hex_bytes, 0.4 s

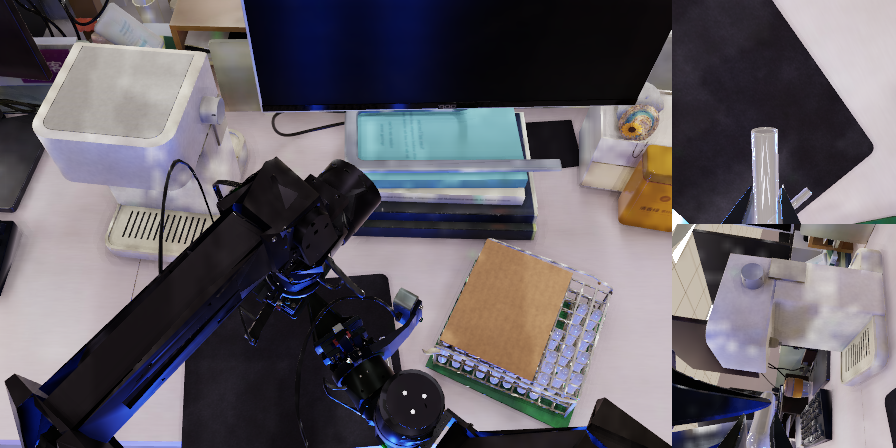R -52 695 343, -54 -6 84, 10 99 13, 10. L -77 686 359, -15 95 26, 54 -15 83, 10. Camera 866, -3 84 55, 100 4 0

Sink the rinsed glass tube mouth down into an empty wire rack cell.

7F58078067F47FD7E9F158047FE8017FB7F47FBAA1
